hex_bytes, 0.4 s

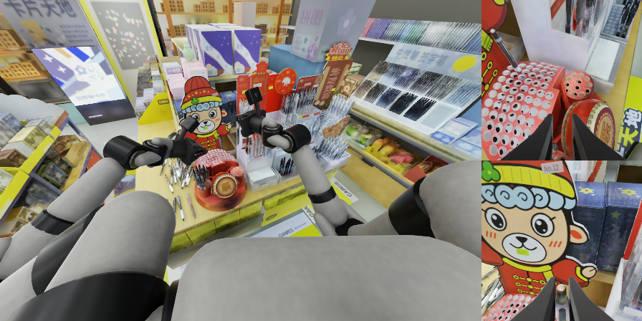R -4 286 511, -64 19 75, 76 0 65, 9. L -130 373 424, 59 56 58, 70 0 -72, 14. Base. Camera 676, 1 71 71, 100 -2 0

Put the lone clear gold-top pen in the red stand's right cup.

5CA81088B7F0807800FFF800800800800800800D69800800800
